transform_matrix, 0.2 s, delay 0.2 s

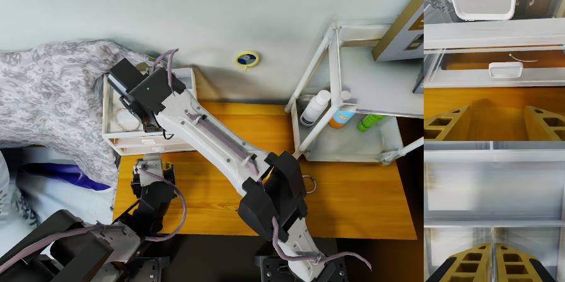R 358 98 152, 32 1 -95, 6 -100 1, 3. L 274 149 34, 88 8 -47, 7 -100 -3, 47. Camera 65 -4 776, 35 0 -94, -1 -100 0
right matrix: 0.947 0.063 0.316 0.358 0.064 -0.998 0.007 0.098 0.316 0.013 -0.949 0.152; gripper: 0.003
left matrix: 0.471 0.073 0.879 0.274 0.009 -0.997 0.078 0.149 0.882 -0.028 -0.470 0.034; gripper: 0.047

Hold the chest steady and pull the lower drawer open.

right gripper: 0.000
left matrix: 0.448 0.065 0.892 0.299 0.024 -0.998 0.060 0.140 0.894 -0.005 -0.449 0.039; gripper: 0.048
